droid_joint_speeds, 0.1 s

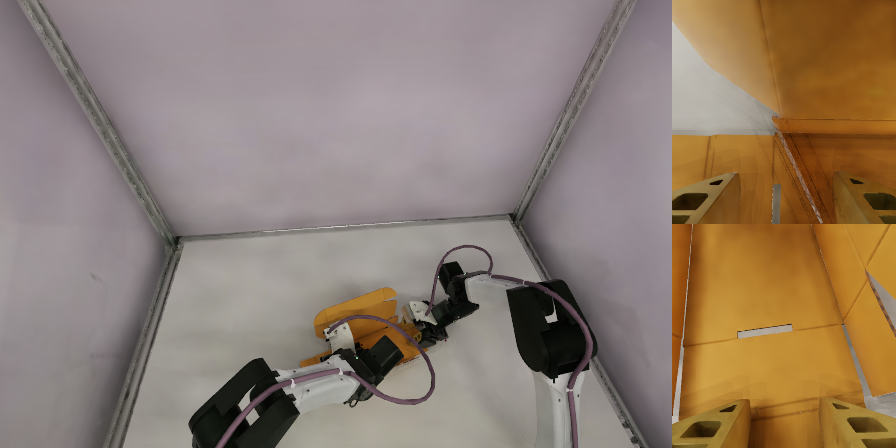R joints 8 126 77 -42 -50 -93, 355 -124 14, -13 76 -64, 99 16 0, 32. L joints -54 112 64 -29 -41 -67, 306 61 37, 63 22 -74, 32 -95 -2, 43. Camera -41 63 884, 68 -2 -73, -7 -100 -3

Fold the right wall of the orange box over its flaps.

[0.00, -0.01, -0.02, 0.03, 0.00, 0.02, 0.66, 0.00, -0.01, -0.01, 0.01, 0.00, 0.00, 0.53]
